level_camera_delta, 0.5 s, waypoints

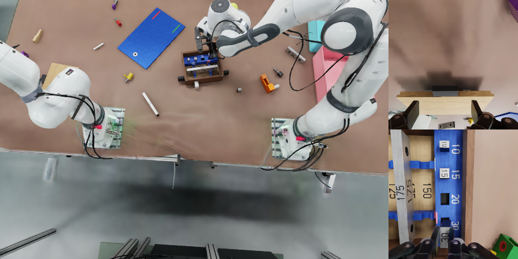R 99 957 644, 0 100 7, -14 -7 99, 14. L -882 949 522, 69 71 -14, 19 0 98, 73. Camera 1035, 0 98 22, 100 0 0

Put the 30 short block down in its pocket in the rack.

R499501498499499500486 L500500500500500500501
